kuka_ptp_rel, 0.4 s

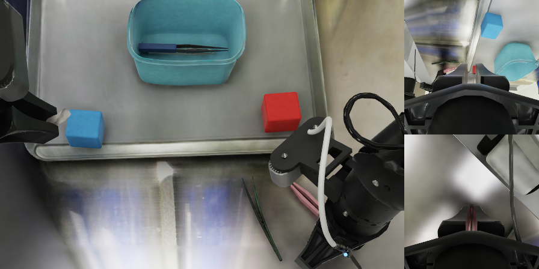R joints 38 87 -40 -1 48 -3, 177 -177 13, 0 1 -100, -67 75 0, 6. L joints -9 82 -52 -43 58 92, 254 137 144, 10 -61 -79, 99 16 1, 11. Camera -4 2 713, 39 -3 -92, -3 -100 3

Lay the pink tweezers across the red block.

R: PTP_REL {A1 -2.22, A2 -2.52, A3 -5.93, A4 5.84, A5 7.25, A6 -3.01}
R: GRIP(0.0)
L: GRIP(0.0)
